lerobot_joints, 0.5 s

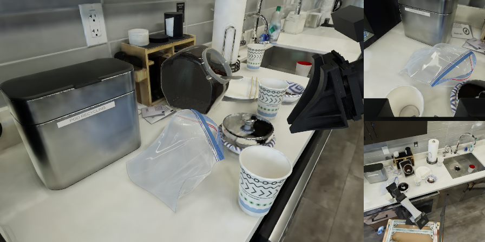R joints 48 57 56 -29 -1 0, 207 234 170, 57 65 -50, 75 -66 0, 26. Camera 1 567 384, 75 -39 -53, -46 -89 1
{"j1.pos": 48.3, "j2.pos": 57.1, "j3.pos": 56.2, "j4.pos": -28.9, "j5.pos": -0.5, "j6.pos": -0.1, "grip.pos": 35}

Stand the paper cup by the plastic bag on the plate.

{"j1.pos": 49.1, "j2.pos": 64.7, "j3.pos": 52.7, "j4.pos": -17.6, "j5.pos": 0.0, "j6.pos": -0.1, "grip.pos": 35}
